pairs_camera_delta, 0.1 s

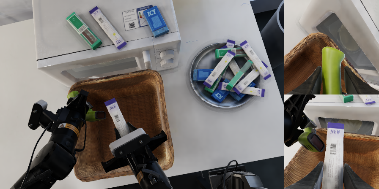R -46 92 606, -45 -56 70, 88 -42 23, 29. L -178 23 663, -1 -50 87, 47 -77 -44, 31. Camera 889, -10 -21 -97

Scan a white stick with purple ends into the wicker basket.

R: position x=+13 y=+1 z=+13 rotation rx=+1.2 ry=+1.5 rz=+1.1 grip=+15 | L: rotation rx=+0.0 ry=+0.0 rz=-0.1 grip=-31
